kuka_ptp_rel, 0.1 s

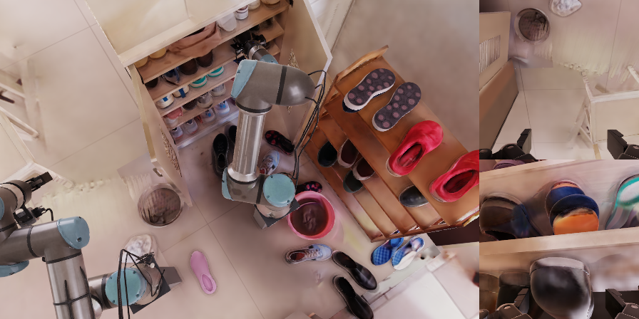R joints 47 -56 118 -208 -62 -17, 667 -575 691, 85 -15 -50, 18 98 1, 87. L joints 71 -125 111 -103 -82 -15, 379 356 986, 47 -1 -88, 2 100 0, 87. Camera -148 -45 1979, 25 -16 -95, -53 -85 0

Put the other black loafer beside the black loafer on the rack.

R: PTP_REL {A1 0.12, A2 0.34, A3 -0.35, A4 -0.07, A5 -0.25, A6 0.18}
R: GRIP(87.6)
